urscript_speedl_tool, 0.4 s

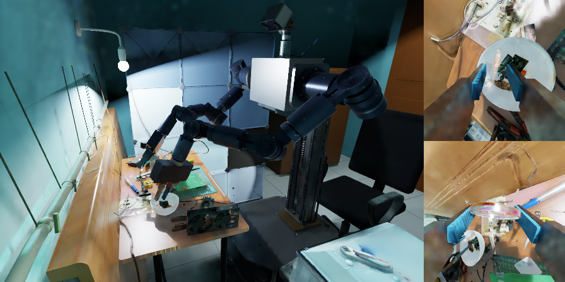R -313 458 935, -47 68 -56, -21 54 82, 58. L -202 525 794, -42 90 -8, 60 35 72, 30. Camera 599, 0 34 94, 100 0 0

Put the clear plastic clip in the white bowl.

speedl(in_tool([0.000, 0.000, 0.000, 0.00, 0.00, 0.00]), a=5) # right
rq_move(208) # right
speedl(in_tool([-0.042, 0.013, -0.133, -0.14, 0.01, -0.23]), a=5) # left
rq_move(173) # left
